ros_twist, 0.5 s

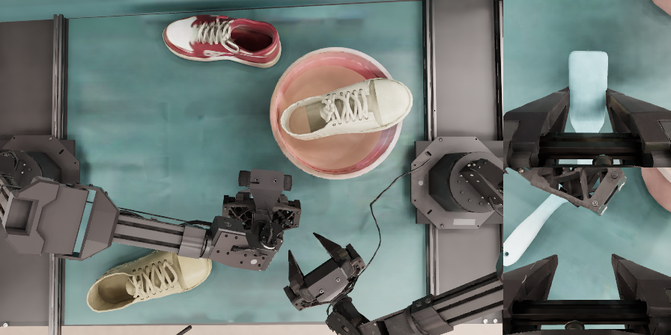R -130 -119 95, 61 40 -68, 56 -83 3, 56. L -22 -28 48, 47 0 -88, -7 -100 -4, 30. Camera 4 -9 854, 3 0 -100, 0 -100 0

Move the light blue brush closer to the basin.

right_twist: {linear: {x: -0.004, y: -0.009, z: -0.005}, angular: {x: 0.03, y: -0.03, z: -0.11}}
right_gripper: {position: 0.056}
left_twist: {linear: {x: 0.002, y: -0.009, z: -0.010}, angular: {x: 0.00, y: -0.02, z: 0.10}}
left_gripper: {position: 0.000}
